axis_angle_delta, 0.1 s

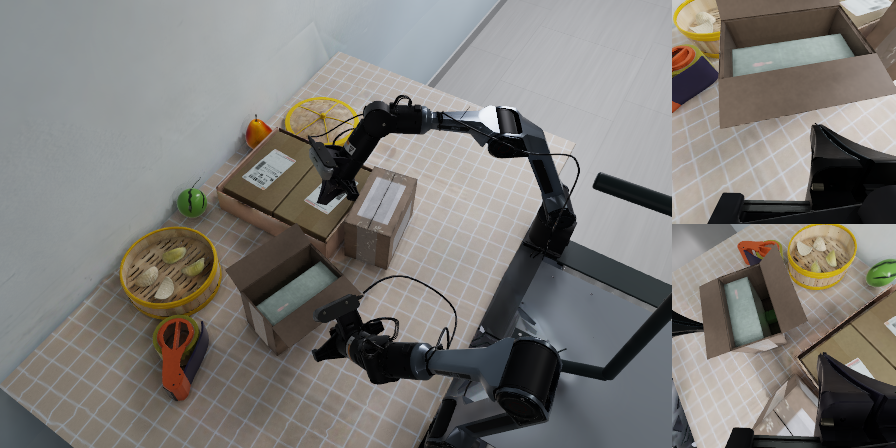R 444 13 191, 28 48 -83, 81 -58 -7, 0. L 278 234 101, 59 -33 -74, -51 -86 -2, 0. Camera 1 692 1140, 32 -53 -79, -85 -52 0

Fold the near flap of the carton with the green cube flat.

right position: 3.0 1.6 -1.5; rotation: 0.59 -0.48 0.65 9.0
left position: 0.7 0.6 -0.2; rotation: 0.21 0.66 0.72 0.6
